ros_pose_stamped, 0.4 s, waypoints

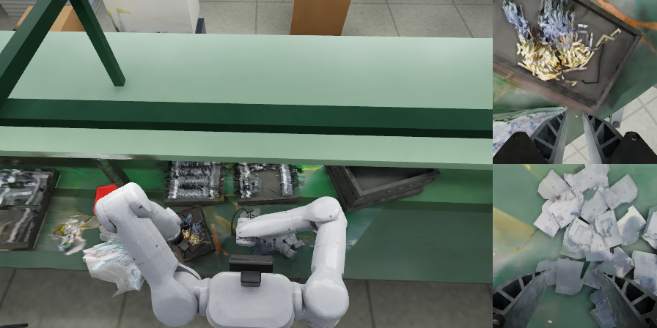R 316 20 49, 24 -3 -97, -7 -100 1, 48. L 247 317 104, 0 1 -100, -63 -78 0, 15. Camera -103 -2 1382, 52 3 -86, 4 -100 -1
right_pose: {position: {x: 0.3162, y: 0.0199, z: 0.0490}, orientation: {x: 0.992, y: -0.033, z: 0.120, w: 0.009}}
right_gripper: {position: 0.0484}
left_pose: {position: {x: 0.2471, y: 0.3170, z: 0.1044}, orientation: {x: -0.943, y: 0.334, z: 0.002, w: 0.003}}
left_gripper: {position: 0.0154}

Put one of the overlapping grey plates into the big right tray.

right_pose: {position: {x: 0.3020, y: 0.0284, z: 0.0461}, orientation: {x: 0.991, y: -0.068, z: 0.115, w: 0.007}}
right_gripper: {position: 0.0473}
left_pose: {position: {x: 0.2473, y: 0.3169, z: 0.1043}, orientation: {x: -0.943, y: 0.333, z: 0.002, w: 0.003}}
left_gripper: {position: 0.0161}
